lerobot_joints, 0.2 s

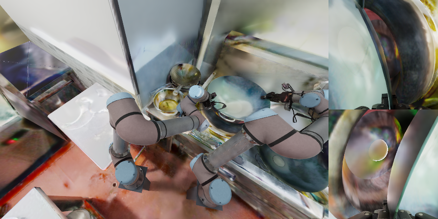R joints 39 -53 60 -79 -45 -56, 673 -594 250, 43 60 -67, -11 77 63, 7. L joints 40 -72 101 -162 -86 -71, 583 -202 248, 49 -47 -73, -22 75 -62, 6. Camera -82 24 1027, 55 10 -83, 18 -98 0
{"right_j1.pos": 38.5, "right_j2.pos": -53.3, "right_j3.pos": 60.2, "right_j4.pos": -78.7, "right_j5.pos": -45.2, "right_j6.pos": -55.7, "right_grip.pos": 8, "left_j1.pos": 40.0, "left_j2.pos": -71.7, "left_j3.pos": 101.1, "left_j4.pos": -161.5, "left_j5.pos": -85.9, "left_j6.pos": -71.3, "left_grip.pos": 7}

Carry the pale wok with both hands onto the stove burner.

{"right_j1.pos": 38.4, "right_j2.pos": -50.4, "right_j3.pos": 58.3, "right_j4.pos": -79.3, "right_j5.pos": -45.4, "right_j6.pos": -56.3, "right_grip.pos": 0, "left_j1.pos": 39.6, "left_j2.pos": -68.7, "left_j3.pos": 100.3, "left_j4.pos": -164.3, "left_j5.pos": -85.2, "left_j6.pos": -72.0, "left_grip.pos": 0}
